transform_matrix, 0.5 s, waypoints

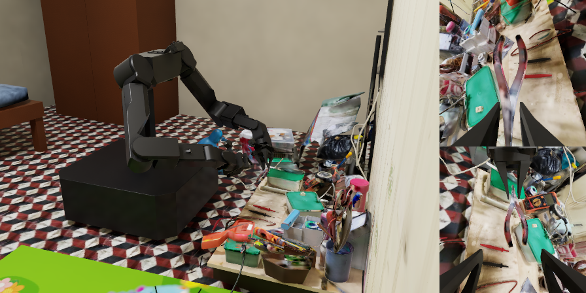R 549 -76 207, 40 78 -48, 82 -7 56, 69. L 598 77 162, 36 -76 -55, -83 1 -56, 22. Base. Camera 1015 -1577 878, -34 88 -34, 93 36 0
right matrix: -0.406 0.822 0.399 0.549 0.621 -0.072 0.781 -0.076 0.671 0.565 -0.481 0.207; gripper: 0.069
left matrix: -0.430 -0.829 0.358 0.598 -0.654 0.012 -0.757 0.077 0.623 -0.559 -0.547 0.162; gripper: 0.022
base: 0.000 0.000 0.000

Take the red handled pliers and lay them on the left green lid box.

right matrix: -0.416 0.820 0.392 0.531 0.611 -0.067 0.788 -0.129 0.673 0.568 -0.474 0.220; gripper: 0.070
left matrix: -0.282 -0.845 0.455 0.601 -0.680 -0.158 -0.716 0.099 0.677 -0.511 -0.530 0.160; gripper: 0.000
base: 0.000 0.000 0.001
